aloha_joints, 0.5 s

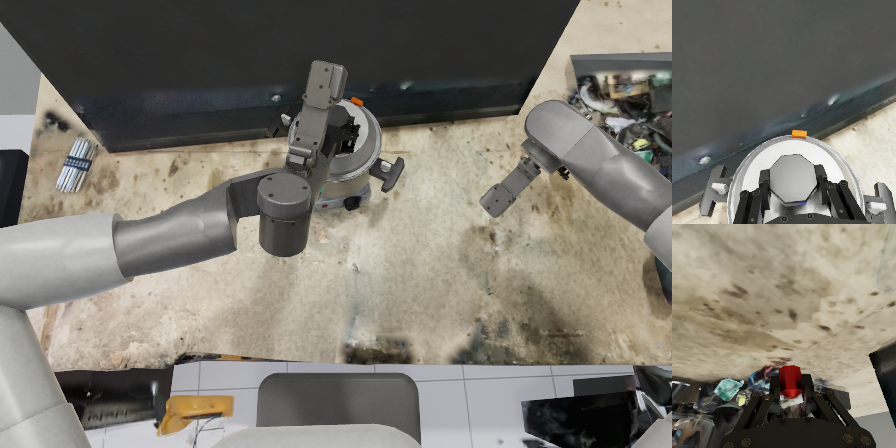R joints 106 45 -127 -80 -16 1 64, 551 -390 68, 33 -38 -87, 76 65 0, 20. L joints -98 31 97 -107 -123 12 61, 549 2 212, 82 -24 -52, -29 -96 -1, 42. Camera 146 0 849, 34 0 -94, 0 -100 0
[-1.704, 0.542, 1.687, -1.872, -2.138, 0.201, 1.059, 0.57, 1.854, 0.793, -2.209, -1.396, -0.283, 0.012, 1.118, 0.28]

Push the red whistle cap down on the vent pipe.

[-1.700, 0.544, 1.690, -1.877, -2.132, 0.194, 1.059, 0.79, 1.854, 0.793, -2.209, -1.396, -0.283, 0.012, 1.118, 0.00]
